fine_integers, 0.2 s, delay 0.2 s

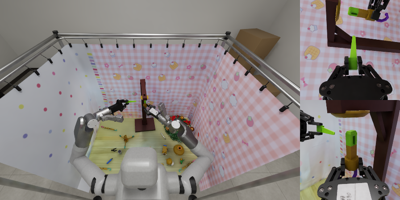R 466 -1 492, 62 78 12, 78 -62 -1, 26. L 456 133 547, 66 -74 -10, -21 -5 -98, 17. Camera -113 -31 1173, 69 0 -72, 0 -100 1
46603,-148,49210,-15611,-7503,-17636,2561,45565,13291,54705,-9382,18842,-18301,1696

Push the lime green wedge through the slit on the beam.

46607,-148,49199,-15603,-7495,-17647,1420,41368,13558,61809,-6905,17894,-18047,268
